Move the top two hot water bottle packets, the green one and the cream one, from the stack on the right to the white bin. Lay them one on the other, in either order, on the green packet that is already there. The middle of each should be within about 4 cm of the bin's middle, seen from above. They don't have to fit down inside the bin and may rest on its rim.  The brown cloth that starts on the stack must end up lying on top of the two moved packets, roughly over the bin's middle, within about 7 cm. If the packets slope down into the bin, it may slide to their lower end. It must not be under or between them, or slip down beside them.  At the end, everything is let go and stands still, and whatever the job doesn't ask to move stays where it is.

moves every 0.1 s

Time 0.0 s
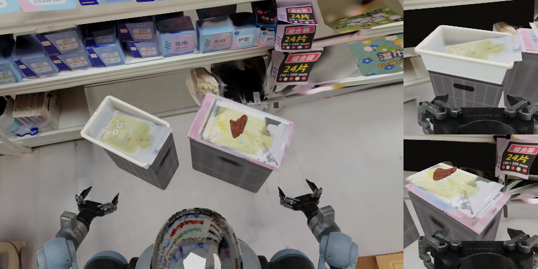C567 R579775321481559579596496526104e570739174 L413779318521558578597497476104e431741174

R497501502500501504460
R494503503499502509460
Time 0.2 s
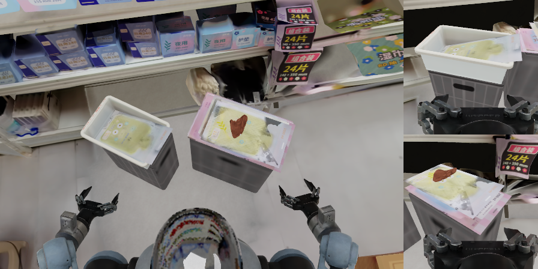C567 R579775322480558579597499525084e570740174 L413779318521558578597497476104e431741174

R490506506499504516460e507502504
R486508509499505522460e508503505
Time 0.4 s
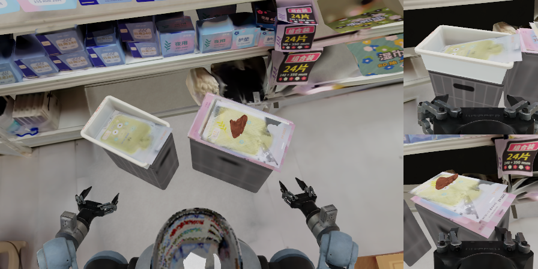C567 R576775324474554580597514522057e570741176 L413779318521558578597497476104e431741174

R488512508497505523469
R488511509498506523482
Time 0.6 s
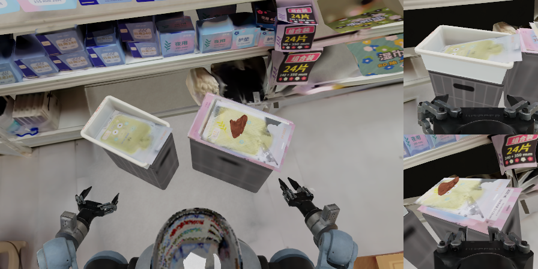C567 R574777325469552580595526519038e571743177 L413779318521558578597497476104e431741174

R487510510499506524494e497510508
R484510510498505525500e502506506
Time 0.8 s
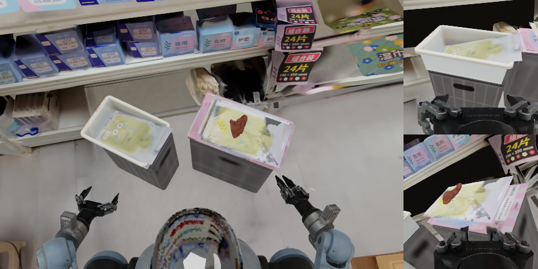C567 R570778328463543582587547515033e568746179 L413779318521558578597497476104e431741174

R488513509497505523500
R486511510498506523500
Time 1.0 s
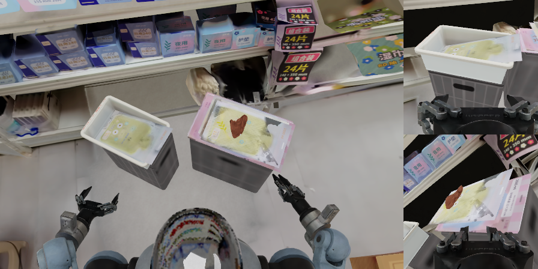C567 R568779329459539583581558512032e568747180 L413779318521558578597497476104e431741174

R486511510498506524500e494508506
R485510510498506524500e501504505
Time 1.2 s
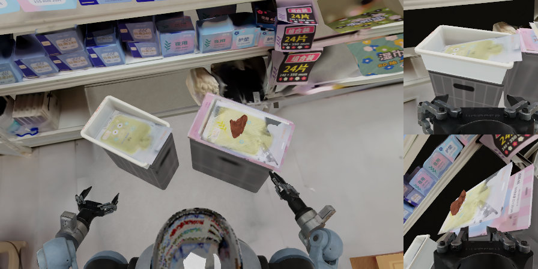C567 R565780332457530585569572509032e565750182 L413779318521558578597497476104e431741174

R487514508497505523500
R486512509497505524500
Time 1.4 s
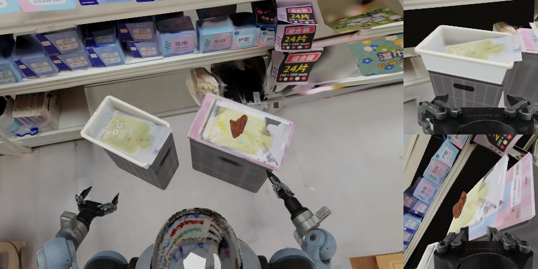C567 R562782334455522586552585505032e564752184 L413779318521558578597497476104e431741174

R486511510498506524500e493508507
R485510510498506524500e498505505
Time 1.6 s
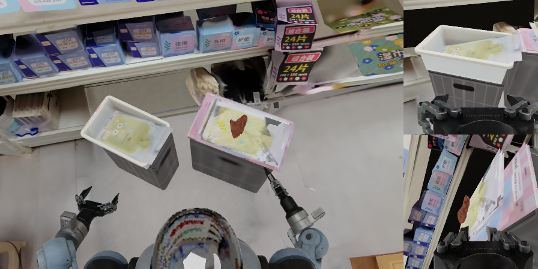C567 R560783337456514589535593503032e561754186 L413779318521558578597497476104e431741174

R485513509497504521500
R488511512498504520500
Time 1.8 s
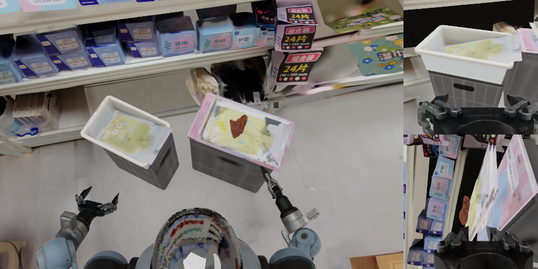C567 R558785338456509589524597502032e560755187 L413779318521558578597497476104e431741174

R492507517498504516500e504509512
R494505520498503512500e515507512
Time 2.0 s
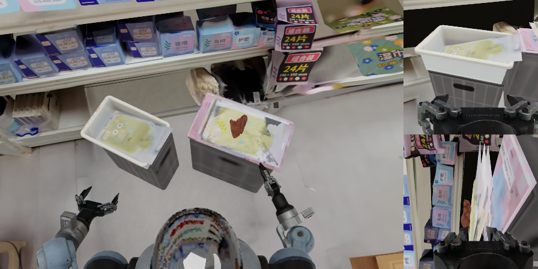C567 R557786342459503591509600501032e560757190 L413779318521558578597497476104e431741174

R495503516499501507500
R496502512499501505500
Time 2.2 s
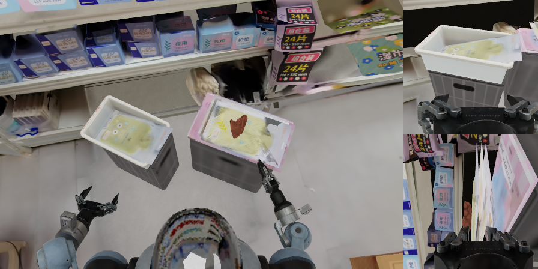C567 R556786345459502591505600500032e562758191 L413779318521558578597497476104e431741174

R499502506e513500503
R498501502e515497500
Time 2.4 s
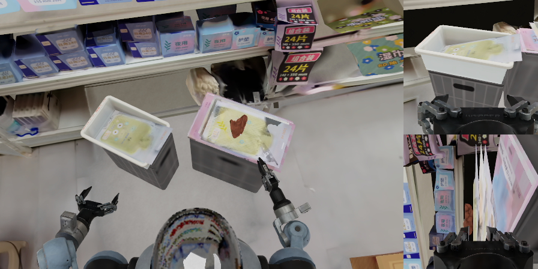C567 R556786347461501592503600500032e563759192 L413779318521558578597497476104e431741174

R499503498
R499502498
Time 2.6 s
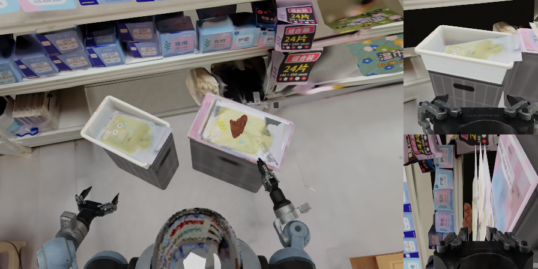C567 R556786347460501592503600500032e565758192 L413779318521558578597497476104e431741174

R500502499
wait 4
R497501504
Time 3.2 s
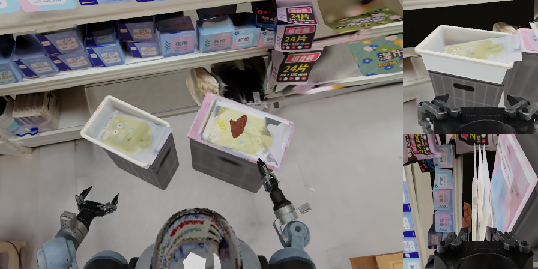C567 R556787347460502592503600500032e565758192 L413779318521558578597497476104e431741174

R495502509
R492500515e521503512
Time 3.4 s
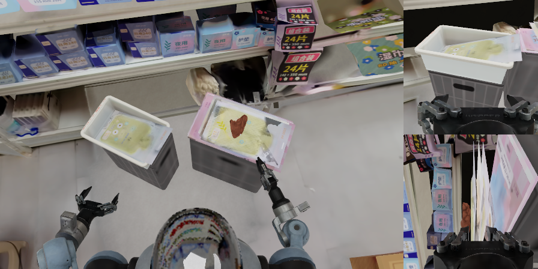C567 R555787349461501592503600500032e566759194 L413779318521558578597497476104e431741174

R492499518e527502514
R492500510
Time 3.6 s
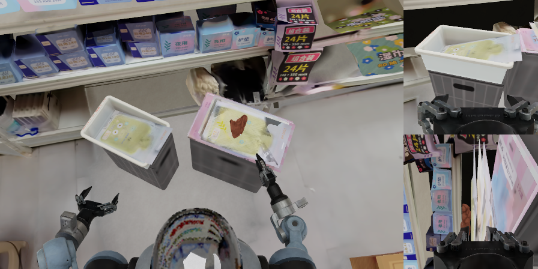C567 R554787352460502592503600500032e571759195 L413779318521558578597497476104e431741174

R493500509
R495500511e520500511
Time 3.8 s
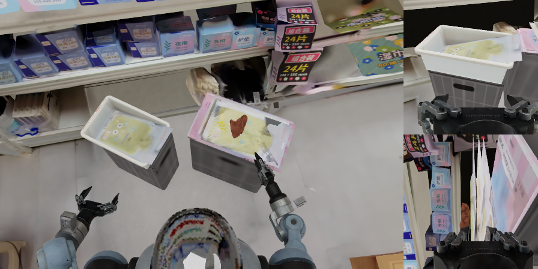C567 R553788353460502592503600499032e572759196 L413779318521558578597497476104e431741174

R495498512e527498513
R494500508
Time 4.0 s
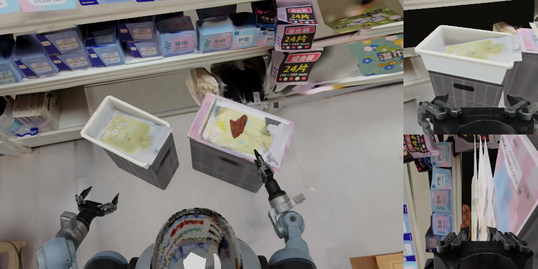C567 R552787355461501592503600500032e578759198 L413779318521558578597497476104e431741174

R495501506
R497499507e511500508
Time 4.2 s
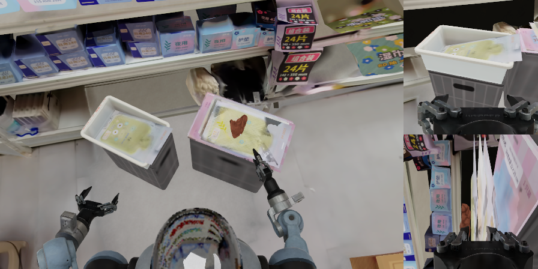C567 R551787357460501592503600500032e579759200 L413779318521558578597497476104e431741174

R497499507e512500509
R496500506
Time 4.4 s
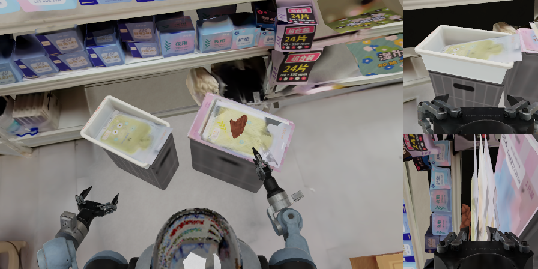C567 R551787358460502592503600500032e581759201 L413779318521558578597497476104e431741174

R497500506
R499499505
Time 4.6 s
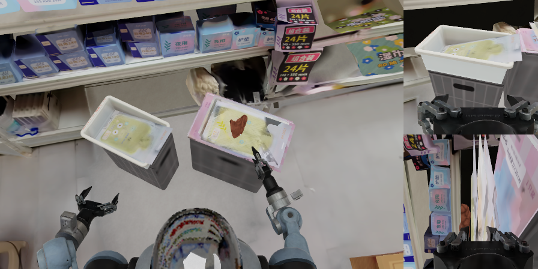C567 R550787359460502592503600500032e581759202 L413779318521558578597497476104e431741174

R499499503501499500467
R499499501501500500467
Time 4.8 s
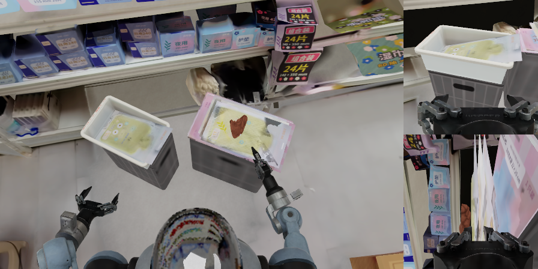C567 R550788359460502592503600499020e581760202 L413779318521558578597497476104e431741174

R500498501501500501479
R500496501501500501482
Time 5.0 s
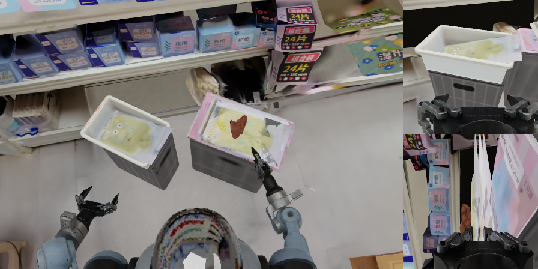C567 R550788359460502592503600499018e581760202 L413779318521558578597497476104e431741174

R500496501501500501482
R499496501501500500482
R499497501
R500497501
R500497501
R500497500
R500498500
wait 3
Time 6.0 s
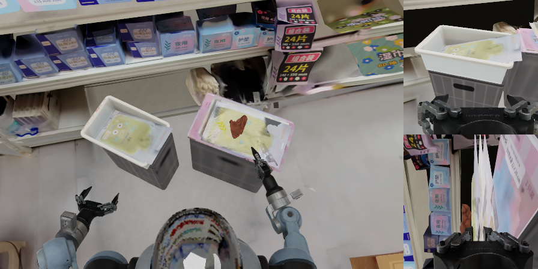C567 R550788359460502591503600500018e581760202 L413779318521558578597497476104e431741174

R499491500
R499483500
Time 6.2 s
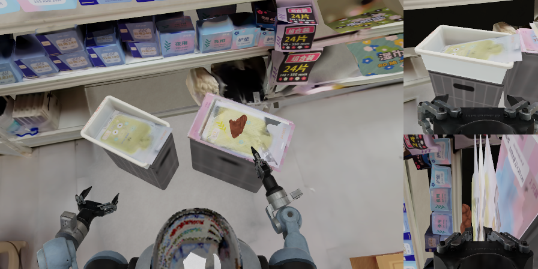C567 R550787359460501591503600500018e581759202 L413779318521558578597497476104e431741174

R496475501
R494471501
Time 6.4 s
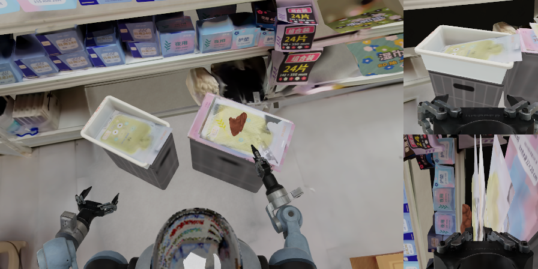C567 R549780360460501591503600500018e581759201 L413779318521558578597497476104e431741174

R490469502
R488471502
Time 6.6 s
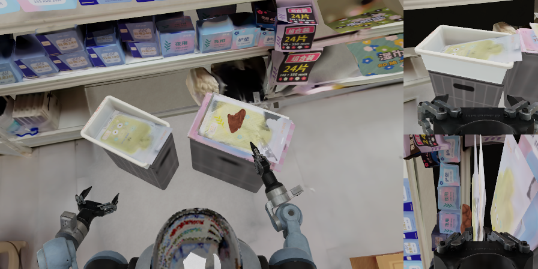C567 R547774360460501591503600500018e581758200 L413779318521558578597497476104e431741174

R492483501
R497494500
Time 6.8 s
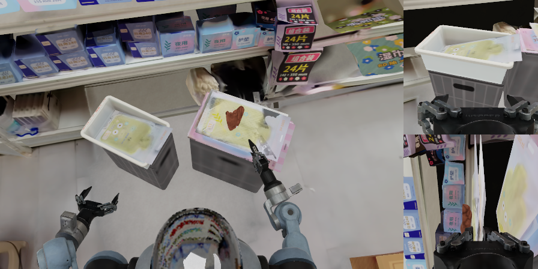C567 R545771360459500591503600501018e581759200 L413779318521558578597497476104e431741174

R500503500
R500503500
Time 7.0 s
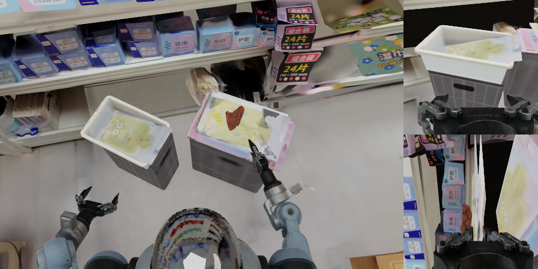C567 R545771360460500591503600501018e581759200 L413779318521558578597497476104e431741174

R500503500
R500502500
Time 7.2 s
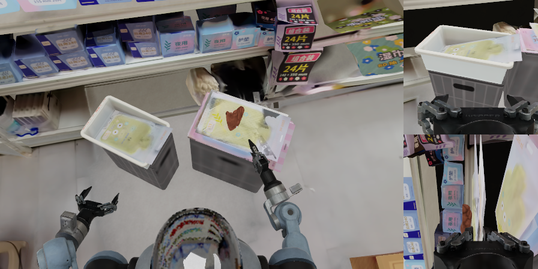C567 R545771360460501591503600500018e581759200 L413779318521558578597497476104e431741174

hold
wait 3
R494500499
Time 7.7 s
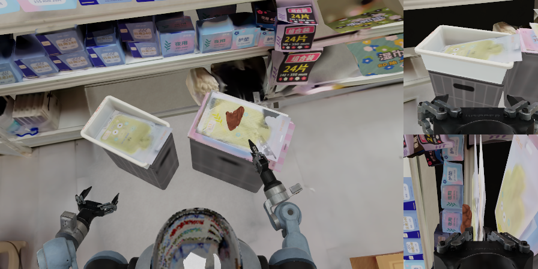C567 R545771360460501592503600500018e580759200 L413779318521558578597497476104e431741174

R487499499
R471497499500498501490
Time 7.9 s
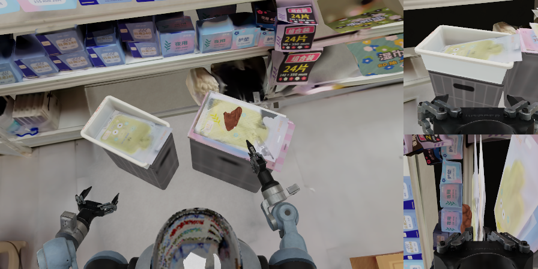C567 R542772360460502592503600499018e579759200 L413779318521558578597497476104e431741174

R461494500
R450492500501498500490
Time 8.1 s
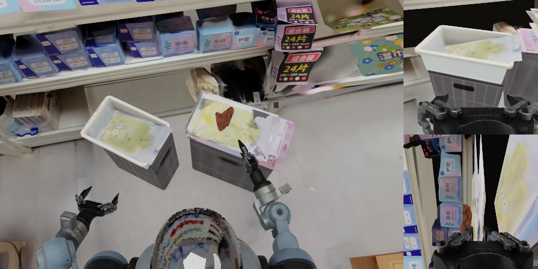C567 R533772361459502591503600499018e576761201 L413779318521558578597497476104e431741174

R443491499501497500490e493508511
R439492499501496501490e496509515
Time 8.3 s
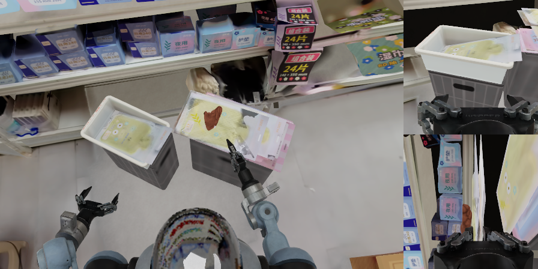C567 R522771361457502590503600499018e574763203 L413779318521558578597497476104e431741174

R439493498501496500490
R440496499500496501490
